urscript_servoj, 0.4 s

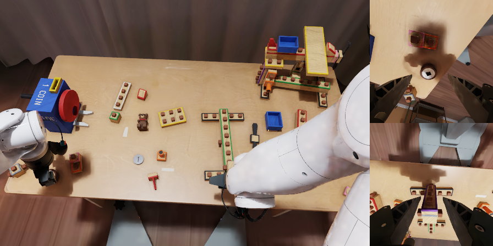R joints 42 -79 -80 -132 -10 14 16, 310 -174 96, 27 0 -96, -7 100 -2, 49. L joints 42 -12 -18 -104 5 57 -72, 308 404 64, -10 18 -98, -87 -49 0, 79. Camera 105 -46 829, 47 3 -88, 7 -100 0
servoj([0.7342, -1.3866, -1.4031, -2.3114, -0.1742, 0.2382, 0.2767]) # right
rq_move(101) # right
servoj([0.7285, -0.2089, -0.3191, -1.8115, 0.0789, 0.9972, -1.2494]) # left
rq_move(6) # left

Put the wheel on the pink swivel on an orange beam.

servoj([0.7639, -0.2544, -0.3720, -1.7577, 0.1992, 1.0370, -1.3647]) # left
rq_move(5) # left
